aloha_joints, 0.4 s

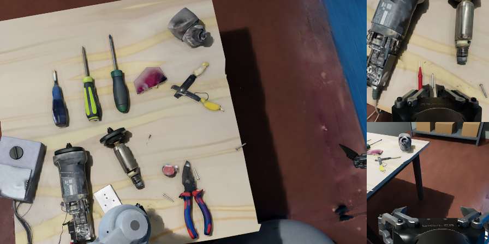R joints -113 76 71 135 20 -33 -38, 291 -327 93, 77 23 -60, 25 -97 -4, 103. L joints -46 -24 107 -127 -145 10 -57, 323 260 20, 16 2 -99, 14 -99 0, 13. Camera 207 160 1242, 23 -10 -97, -39 -92 0
[-0.804, -0.413, 1.870, -2.222, -2.530, 0.181, -0.994, 0.13, -1.978, 1.334, 1.232, 2.357, 0.347, -0.578, -0.655, 1.00]

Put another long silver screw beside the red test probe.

[-0.855, -0.567, 1.742, -2.257, -2.548, 0.408, -0.993, 0.13, -1.978, 1.334, 1.232, 2.357, 0.347, -0.578, -0.655, 1.00]
